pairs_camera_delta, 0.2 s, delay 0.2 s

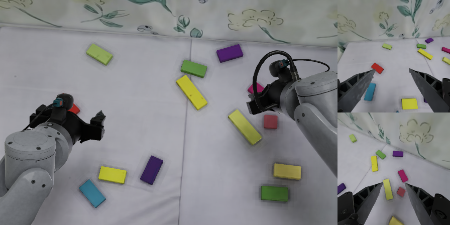R 204 -41 1016, -19 -12 97, 93 -35 13, 51. L -182 1 994, 14 -35 92, 98 17 -9, 78. Camera 1097, 0 -33 -94

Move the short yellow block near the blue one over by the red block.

R: position x=+21 y=+84 z=+9 rotation rx=-5.8 ry=-3.4 rz=-25.0 grip=-1 | L: position x=+33 y=+84 z=+41 rotation rx=-25.7 ry=-5.7 rz=+2.6
